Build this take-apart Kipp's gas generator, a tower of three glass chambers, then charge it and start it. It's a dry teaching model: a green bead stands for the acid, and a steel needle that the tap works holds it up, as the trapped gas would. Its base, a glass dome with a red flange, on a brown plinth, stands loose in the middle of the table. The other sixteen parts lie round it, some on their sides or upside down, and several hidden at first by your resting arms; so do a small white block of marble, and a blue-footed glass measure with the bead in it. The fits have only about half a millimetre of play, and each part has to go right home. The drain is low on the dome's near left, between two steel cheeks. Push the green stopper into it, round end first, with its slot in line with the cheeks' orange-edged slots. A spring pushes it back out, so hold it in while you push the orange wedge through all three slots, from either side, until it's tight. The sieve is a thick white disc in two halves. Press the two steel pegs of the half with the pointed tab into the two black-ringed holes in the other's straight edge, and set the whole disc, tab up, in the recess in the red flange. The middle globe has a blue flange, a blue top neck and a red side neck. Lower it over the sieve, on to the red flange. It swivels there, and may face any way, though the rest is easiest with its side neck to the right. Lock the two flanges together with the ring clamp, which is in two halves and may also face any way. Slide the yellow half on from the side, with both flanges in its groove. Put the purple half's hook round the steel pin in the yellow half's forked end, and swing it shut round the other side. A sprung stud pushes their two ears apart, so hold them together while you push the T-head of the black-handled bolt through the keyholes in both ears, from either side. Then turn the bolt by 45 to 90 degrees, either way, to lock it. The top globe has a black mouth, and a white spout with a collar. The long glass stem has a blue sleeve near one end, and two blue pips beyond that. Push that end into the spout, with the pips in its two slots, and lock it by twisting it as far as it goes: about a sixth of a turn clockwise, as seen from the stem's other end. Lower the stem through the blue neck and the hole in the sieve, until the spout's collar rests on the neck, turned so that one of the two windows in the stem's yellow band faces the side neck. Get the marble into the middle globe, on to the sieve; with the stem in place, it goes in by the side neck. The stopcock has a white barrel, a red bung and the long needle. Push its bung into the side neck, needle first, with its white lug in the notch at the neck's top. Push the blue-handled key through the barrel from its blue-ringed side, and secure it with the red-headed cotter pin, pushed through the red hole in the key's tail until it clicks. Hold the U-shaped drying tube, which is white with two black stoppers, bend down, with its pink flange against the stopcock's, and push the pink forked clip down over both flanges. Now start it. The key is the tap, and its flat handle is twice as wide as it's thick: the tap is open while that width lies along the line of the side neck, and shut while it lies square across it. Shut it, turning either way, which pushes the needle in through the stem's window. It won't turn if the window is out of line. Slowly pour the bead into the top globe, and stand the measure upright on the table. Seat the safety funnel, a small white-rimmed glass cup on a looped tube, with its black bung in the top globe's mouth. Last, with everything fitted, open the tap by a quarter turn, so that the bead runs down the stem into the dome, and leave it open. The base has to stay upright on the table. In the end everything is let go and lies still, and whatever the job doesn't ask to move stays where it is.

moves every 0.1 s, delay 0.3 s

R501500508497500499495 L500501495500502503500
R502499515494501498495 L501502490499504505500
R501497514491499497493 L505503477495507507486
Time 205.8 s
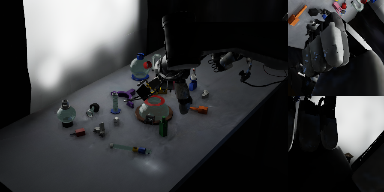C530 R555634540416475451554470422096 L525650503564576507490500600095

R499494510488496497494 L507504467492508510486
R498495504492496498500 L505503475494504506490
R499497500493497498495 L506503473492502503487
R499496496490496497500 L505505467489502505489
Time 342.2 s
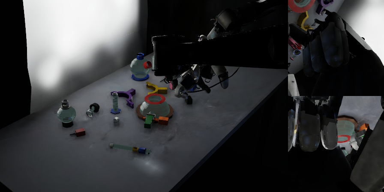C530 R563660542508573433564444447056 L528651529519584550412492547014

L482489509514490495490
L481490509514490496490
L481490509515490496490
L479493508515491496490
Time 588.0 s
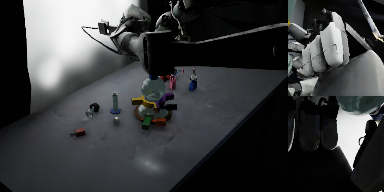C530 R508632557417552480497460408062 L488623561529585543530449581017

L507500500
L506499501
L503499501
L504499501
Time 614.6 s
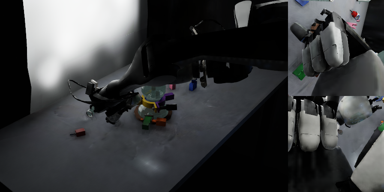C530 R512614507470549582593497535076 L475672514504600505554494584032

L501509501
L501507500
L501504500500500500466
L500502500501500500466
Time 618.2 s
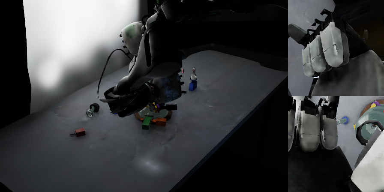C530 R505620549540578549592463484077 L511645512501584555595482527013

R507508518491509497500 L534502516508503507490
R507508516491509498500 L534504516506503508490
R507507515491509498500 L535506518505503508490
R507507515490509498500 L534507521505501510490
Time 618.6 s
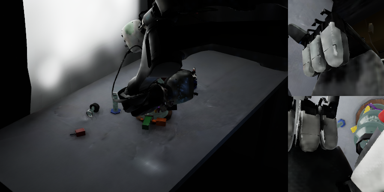C530 R508624555548581533587456479077 L521645516495577564597490520013

R507507514491508498500 L533507521504500510490
R508507515490509499500 L534508521503500511490
R508507514489510499500 L534508522503500512490
R507505513491509499500 L529507519502500510490
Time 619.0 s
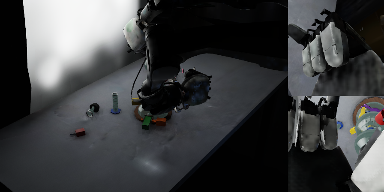C530 R510627559554582517583451476077 L533648523485571568598504518013

R508505513491510499500 L528507519501499511490
R508505511489510499500 L526507520501498512490
R506504510491508500500 L521505517501498510490
R506502510492508500500 L520502515501498509490
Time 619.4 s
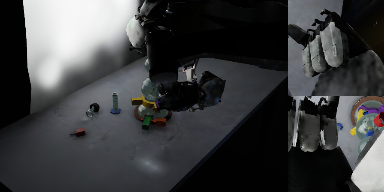C530 R513629563556583499579446473077 L543651530472566570596520519013

R506502508492507500500 L517502514501498509490
R506502507493507500500 L514502512500498508490
R505502507494506500500 L513501510500498506490
R503501505496503500500 L509499507500499503490
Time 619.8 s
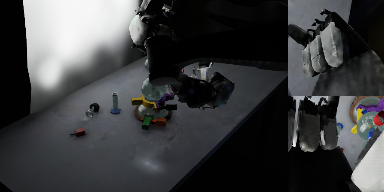C530 R516631566556581483576442472077 L549653536460560569591534523013

R503500503496503500500 L507499506500499504490
R504499502495504499500 L505499506501498505490
R505499502495505499500 L506499507500498505490
R506499503495505499500 L508499507500498505490
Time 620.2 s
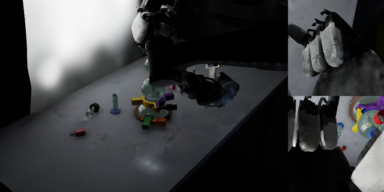C530 R517631567555580475575440472077 L552654539454557569588541525013

R506500502494505499500 L508498508501498505490
R504500502496503499500 L506499505500499503490
R502500503 L504499503
L502498502
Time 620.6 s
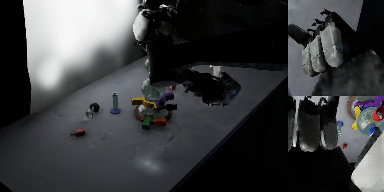C530 R519631567554577465573437473077 L554654541448552567583547528013

L500498501
hold
hold
R506496496494503498500 L503499505500497505490
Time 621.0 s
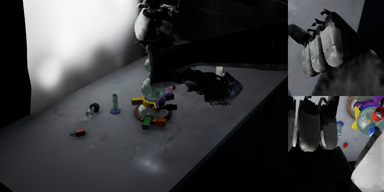C530 R519631568554576464572436473077 L554654542447553567583548528013

R512493493489506495500 L505498509499495510490
R509494496492505496500 L509495512498493514490
R503497500498502499500 L510492512498492515490
L508488511499490514490
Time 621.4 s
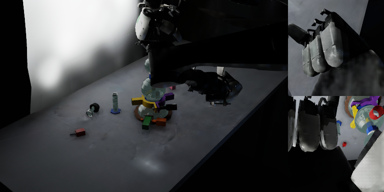C530 R522630567555571456569432476077 L553654543440548564578554532013

L505487509499489513490
L502484507499488512490
L499482506500487512490
L497480504501486511490
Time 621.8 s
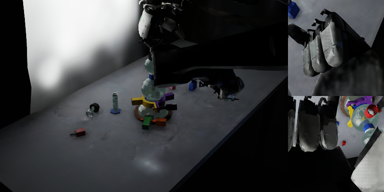C530 R523629568554570454568431475077 L554651547423536553560570539013

L495480502501485510490
L493479500502484508490
L491478499503483507490
L490479497503482506490
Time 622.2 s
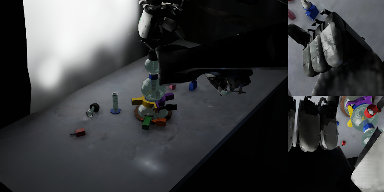C530 R523629567554570454568431475077 L551645548410523536539578548013

L489480496503481505490
L488482495504482503490
L488483495506482502490
L487486495507482500490
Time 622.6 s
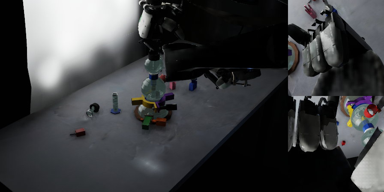C530 R523629567554570454568431475077 L547637545402515513520580557013

L487488496507482499490
L487492498508482497490
L486495498509483496490
L485499500509484495490
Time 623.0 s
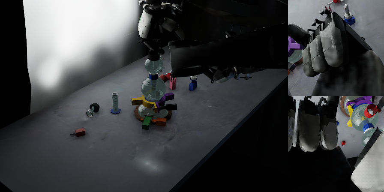C530 R523629567554570454568431475077 L542633543402515490505576565013

L485502502509484494490
L484506504510485493490
L483508505510486492490
L480511506510486491490
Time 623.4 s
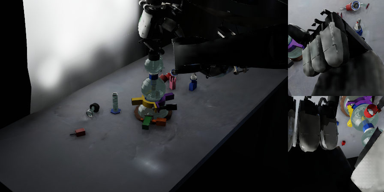C530 R523629567554570454568431475077 L537633542408526470496569572013

L479512507511487491490
L484507506507492495490
L486507504506494496490
L486508503506494496490
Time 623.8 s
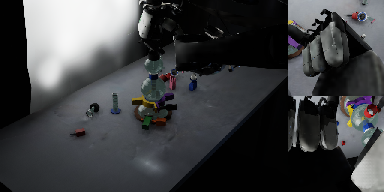C530 R523629567554570454568431475077 L531638543419542458490560579013

L486509503505494496490
L489506501504495497490
L491504500503497499490
L492504498503499500490
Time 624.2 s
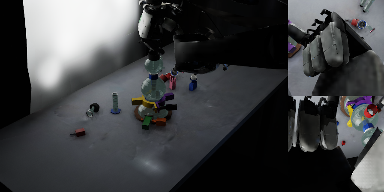C530 R523629567554570454568431475077 L527641544425549456488556582013

L492505497502499499490
L491505496
L492505497502498499490
L493504498503498499490
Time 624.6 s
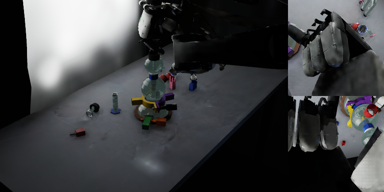C530 R523629567554570454568431475077 L524643545427551456488554583013

L496502499
L497501499
L498500500
L498500500
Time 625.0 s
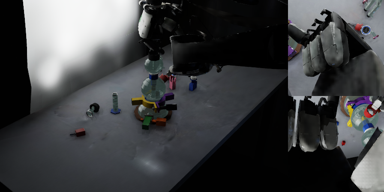C530 R523629567554570454568431475077 L522645543428553455488554583013

L498500500
L498500500
hold
hold
hold
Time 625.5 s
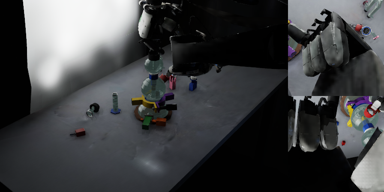C530 R523629567554570454568431475077 L522645543428553455487553584013

hold
L501497501500501500490
L503495503500502499490
L500499500
L497502498
L495503496
L496503496
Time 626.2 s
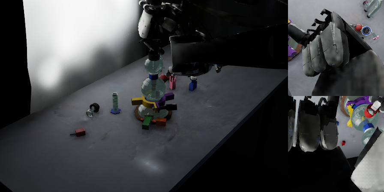C530 R523629567554570454568431475077 L522645544428554456489553584013

L497503497
L499502498
hold
L500501499
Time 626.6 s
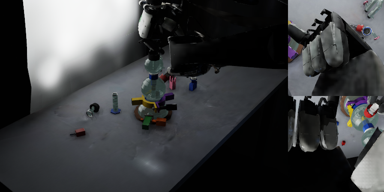C530 R523629567554570454568431475077 L521645543428554456488553584013

L499500499
hold
L499500499
L499501499
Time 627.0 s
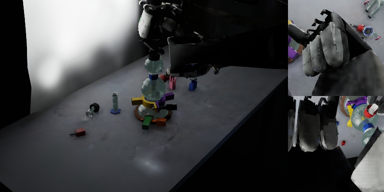C530 R523629567554570454568431475077 L520646542428554456489553584013

L499501499
L498501499
L499501500
L500501500
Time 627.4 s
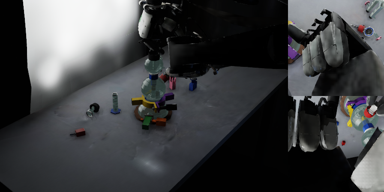C530 R523629567554570454568431475077 L520646542428554456489553584013

L500501499
L499502498
L498502497
L496503497
L498502498
